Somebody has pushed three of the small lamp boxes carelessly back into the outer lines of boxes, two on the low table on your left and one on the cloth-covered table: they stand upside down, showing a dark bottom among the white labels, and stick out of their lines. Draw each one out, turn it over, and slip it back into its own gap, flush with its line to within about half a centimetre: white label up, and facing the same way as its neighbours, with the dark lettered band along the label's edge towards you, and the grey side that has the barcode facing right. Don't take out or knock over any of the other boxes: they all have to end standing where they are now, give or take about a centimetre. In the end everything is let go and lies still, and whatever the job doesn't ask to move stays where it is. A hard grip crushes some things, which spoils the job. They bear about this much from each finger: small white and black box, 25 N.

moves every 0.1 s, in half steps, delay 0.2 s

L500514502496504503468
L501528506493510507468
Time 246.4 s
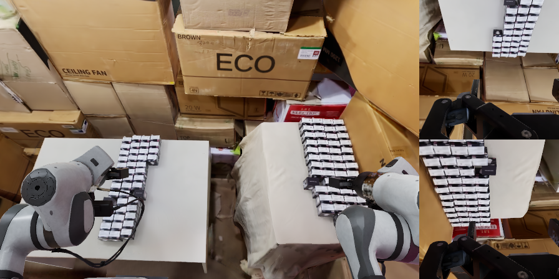C561 R603700329503589546400501504088e582655181 L421701335502589546400503500086e431653187

L500556512486520514472
L501574518483526519482
L500602524478534526493
L500618526473542531500
L501628528469544532500
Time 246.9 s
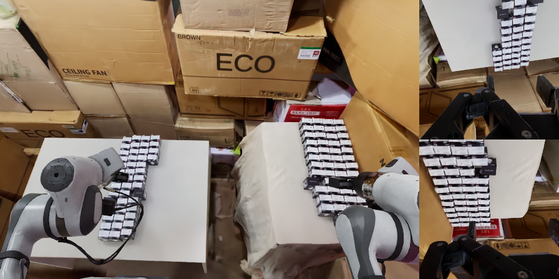C561 R603700329503589546400501504088e582655181 L421720338495595531404487526056e430643202

L501626532469544534500
L499626533471544533500
L499628533473544533500
L499628531473542531500
L497628531475540531500
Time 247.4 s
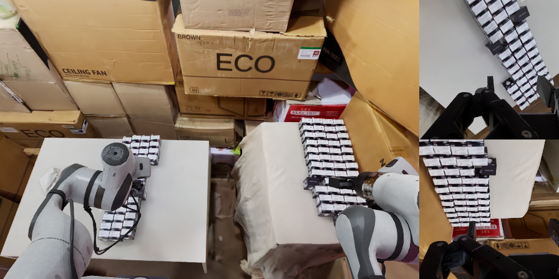C561 R603700329503589546400501504088e582655181 L422752344477597511427475564056e431631235

L497628533477538530500
L497628533478536528500
L499628533478534528500
L500628535476536528500
L502626534476536528500
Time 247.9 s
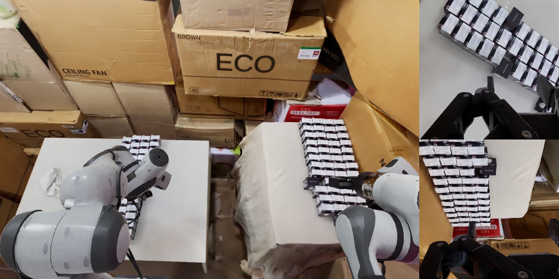C561 R603700329503589546400501504088e582655181 L422789351452588501466481592056e437639282

L502626534478534528500
L499614533482530523500
L499606531483528521500
L498582527487522516500
L498564523490518514500
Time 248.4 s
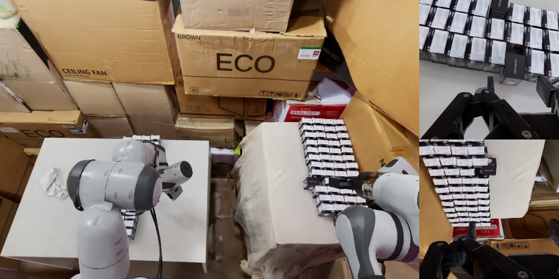C561 R603700329503589546400501504088e582655181 L423818357436577501495495600056e444658309

L499538516493512509500
L498524512497506505500
L499510506
L499502504
hold
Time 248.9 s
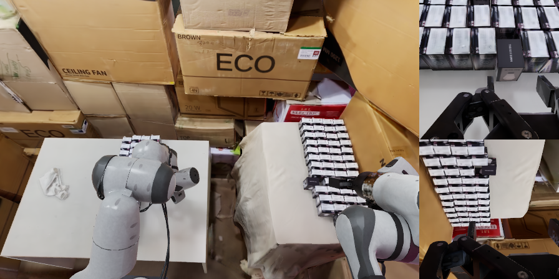C561 R603700329503589546400501504088e582655181 L422828360431572503505500600056e450672317

hold
L494512501500500510500
L490522500501500518500
L484540501502498526500
L480546499502498526500
L470538503501498516500
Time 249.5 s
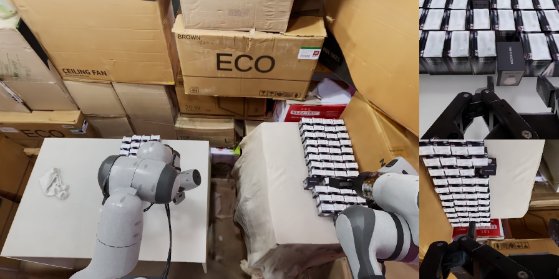C561 R603700329503589546400501504088e582655181 L420832359423564503505500600056e452677319

L468530505
L472512505
L482510503
L496508501
L500504502
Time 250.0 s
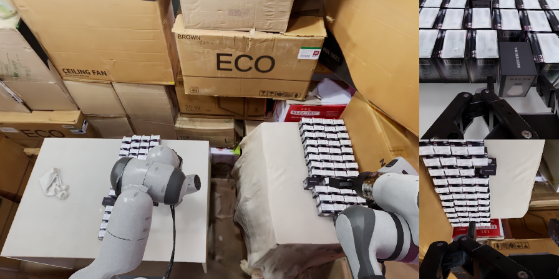C561 R603700329503589546400501504088e582655181 L414839360419559503503500600056e455687322

hold
hold
hold
hold
L500500500500500500475
L500500500500500500475
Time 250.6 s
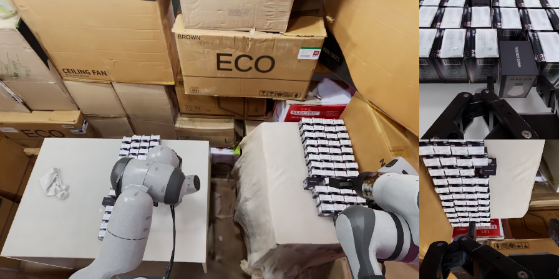C561 R603700329503589546400501504088e582655181 L414839360419559503504500600056e455688322

L500500500500500500478
L500500500500500500489
hold
hold
hold
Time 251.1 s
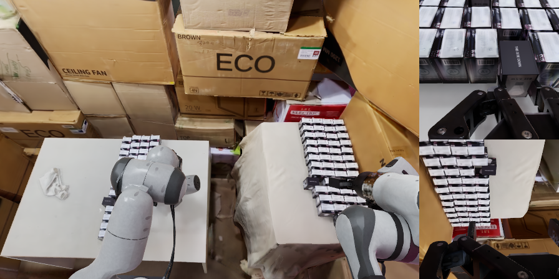C561 R603700329503589546400501504088e582655181 L414839360419559503504500600032e456687322

hold
L506500499
L510498498
L524494498
L536490498
L544484497498500490500
L544482497499500482500
L534476496498498464500
L528476495496498452500
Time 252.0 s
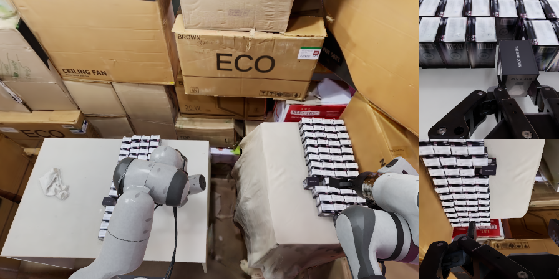C561 R603700329503589546400501504088e582655181 L423837360423564504504499600032e454683320

L520476497497498444500
L515480495498500441500
L517488495498502441500
L515490495497500444500
L512492498497500444500
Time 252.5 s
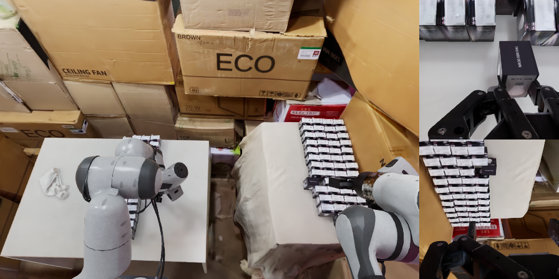C561 R603700329503589546400501504088e582655181 L430831360468595502503499600032e431669316

L510494498497500444500
L505498495496500442500
L506502497496502442500
L508506501498502440500
L507508503498500438500
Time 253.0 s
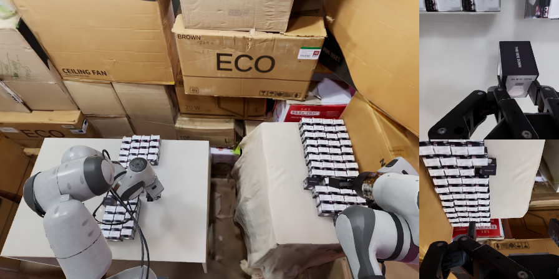C561 R603700329503589546400501504088e582655181 L432830359512599500503500600032e400673308

L505512507498500441500
L503512508499502445500
L505512505500502464500
L506506509498502478500
L502502510499502494500
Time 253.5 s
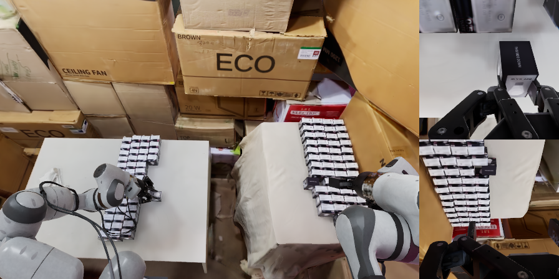C561 R603700329503589546400501504088e582655181 L432834358556583499502500600032e365695288

L501500508
hold
hold
hold
hold
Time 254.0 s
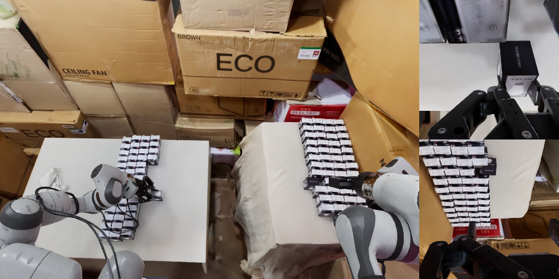C561 R603700329503589546400501504088e582655181 L433835359558581498503500600032e363700286

L498500500500500500523
L498500500500500500523
L498500502501500508520
L502502502501500518510
L504504499500500538500
L506502501501500553500
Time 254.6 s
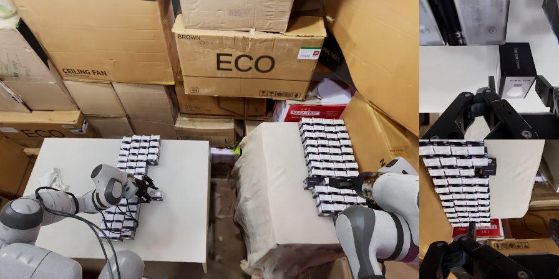C561 R603700329503589546400501504088e582655181 L432835359554584499503500600054e369695291

L507502505502500562500
L508508499501500555500
L502506502503498540500
L498506500504498536500
L492500501503500528500
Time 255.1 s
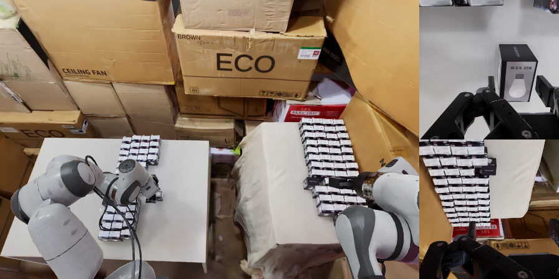C561 R603700329503589546400501504088e582655181 L434836359513599499503501600054e401676312

L502500502502500536500
L502500502501500528500
L501500506505500542500
L498504502503498554500
L503508506505500566500
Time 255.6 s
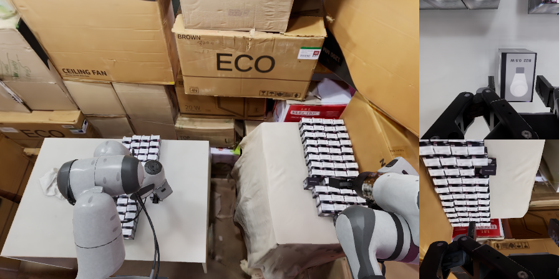C561 R603700329503589546400501504088e582655181 L434837359484599499503501600054e434673318

L520510509505502566500
L505514503504500562500
L493514505502498559500
L501512508501498555500
L511512504503498552500
